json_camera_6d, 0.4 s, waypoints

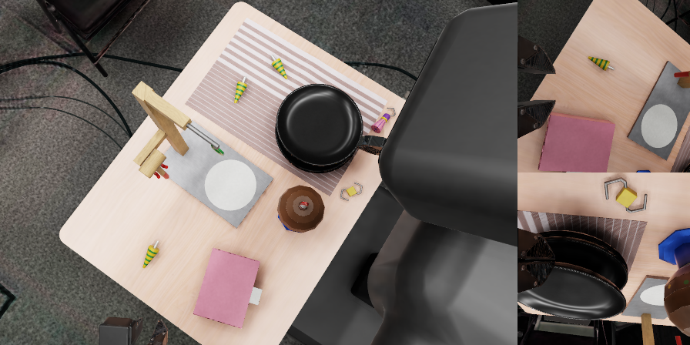R 247 -71 1004, -73 -19 66, -55 -41 -73, 4. L -209 296 810, 3 -23 97, 100 7 -1, 33. Camera 1058, 0 -21 -98
{"right": {"position": [0.247, -0.071, 1.004], "rotation": [-0.412, 0.891, -0.192, -0.549, -0.411, -0.728], "gripper": 0.004}, "left": {"position": [-0.209, 0.296, 0.810], "rotation": [0.067, -0.970, -0.234, 0.997, 0.072, -0.012], "gripper": 0.033}}

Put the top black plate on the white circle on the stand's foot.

{"right": {"position": [0.102, -0.072, 1.004], "rotation": [-0.142, 0.968, -0.206, -0.596, -0.250, -0.763], "gripper": 0.000}, "left": {"position": [-0.210, 0.296, 0.810], "rotation": [0.067, -0.970, -0.234, 0.997, 0.072, -0.011], "gripper": 0.034}}
